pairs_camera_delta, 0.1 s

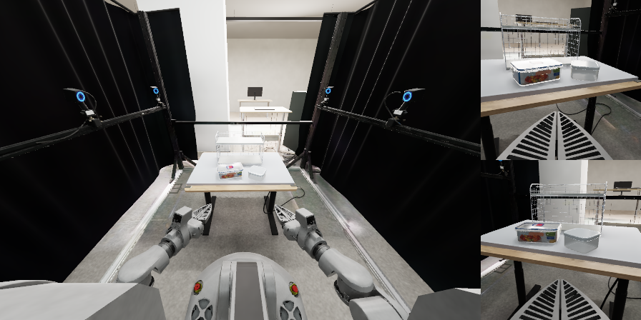R 174 230 644, -32 -22 92, 95 -15 29, 0. L -148 226 648, 35 -22 91, 93 18 -31, 0. Base. Camera 621, 0 -87 -49

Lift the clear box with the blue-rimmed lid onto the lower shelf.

R: position x=+0 y=+0 z=+0 | L: position x=+0 y=+0 z=+0 | base forward=+10 left=+1 turn_left=+0.0
